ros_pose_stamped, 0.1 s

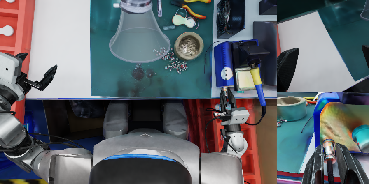R 149 -273 28, 97 9 -21, 10 -99 3, 15. L 229 272 203, 71 -34 -61, -40 -91 4, 82. Camera 152 3 734, 0 3 -100, 0 -100 -3
right_pose: {position: {x: 0.1492, y: -0.2727, z: 0.0284}, orientation: {x: -0.777, y: -0.049, z: -0.627, w: 0.020}}
right_gripper: {position: 0.0146}
left_pose: {position: {x: 0.2291, y: 0.2725, z: 0.2030}, orientation: {x: 0.881, y: -0.177, z: 0.426, w: 0.109}}
left_gripper: {position: 0.0822}

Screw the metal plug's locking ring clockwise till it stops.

right_pose: {position: {x: 0.1491, y: -0.2725, z: 0.0284}, orientation: {x: -0.777, y: -0.048, z: -0.627, w: 0.022}}
right_gripper: {position: 0.0109}
left_pose: {position: {x: 0.2291, y: 0.2725, z: 0.2031}, orientation: {x: 0.881, y: -0.177, z: 0.426, w: 0.109}}
